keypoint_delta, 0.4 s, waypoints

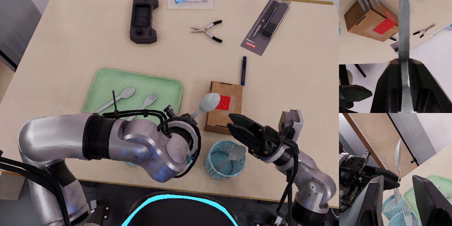R 131 434 160, -83 -26 49, 30 54 79, 33. L 45 458 175, 31 69 65, -67 -33 66, 10. Camera 669, 0 92 38, 100 0 0

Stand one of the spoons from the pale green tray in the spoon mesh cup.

R500500500501502504499498496 L502503487515497496498493508
